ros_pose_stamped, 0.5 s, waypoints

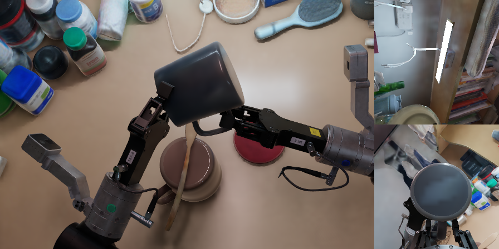R 390 -74 214, 50 82 27, 65 -15 -74, 37. L 428 0 281, 64 -69 34, -26 23 94, 7. Camera 139 -44 884, 36 5 -93, -28 -95 -16
right_pose: {position: {x: 0.3896, y: -0.0742, z: 0.2138}, orientation: {x: -0.603, y: -0.043, z: -0.462, w: 0.649}}
right_gripper: {position: 0.0366}
left_pose: {position: {x: 0.4276, y: 0.0002, z: 0.2813}, orientation: {x: 0.538, y: 0.198, z: 0.313, w: 0.757}}
left_gripper: {position: 0.0074}

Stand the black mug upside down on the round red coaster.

right_pose: {position: {x: 0.3902, y: -0.0737, z: 0.2134}, orientation: {x: -0.603, y: -0.043, z: -0.462, w: 0.649}}
right_gripper: {position: 0.0000}
left_pose: {position: {x: 0.4276, y: 0.0002, z: 0.2814}, orientation: {x: 0.538, y: 0.197, z: 0.313, w: 0.757}}
left_gripper: {position: 0.0000}
